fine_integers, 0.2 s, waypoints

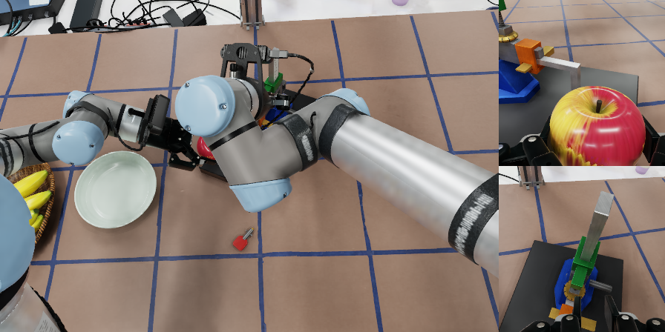R 599 -30 200, 57 -27 -77, -24 -96 15, 25. L 549 89 86, -13 -90 -41, -99 14 0, 74. Camera 171 -20 808, 41 4 -91, -2 -100 -5
59949,-2971,19964,27531,-2702,9295,2537,54860,8851,8633,13874,-15942,8972,7351

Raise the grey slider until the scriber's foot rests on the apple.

62045,-1670,17178,25550,-7171,11968,2531,54878,8845,8628,13861,-15900,9040,3350
